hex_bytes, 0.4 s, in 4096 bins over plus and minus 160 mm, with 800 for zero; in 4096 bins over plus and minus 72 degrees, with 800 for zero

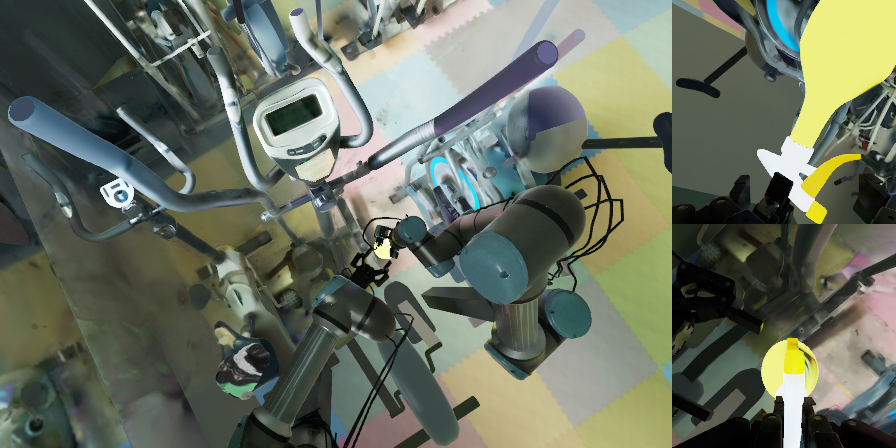R 214 1230 160, 0 100 0, 25 0 97, 16. L 172 1259 120, 65 0 76, -69 42 59, 88. Camera 2074, 0 98 19, 100 0 0

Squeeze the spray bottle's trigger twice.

8058027FE80080198AFF984483087C80180298A013
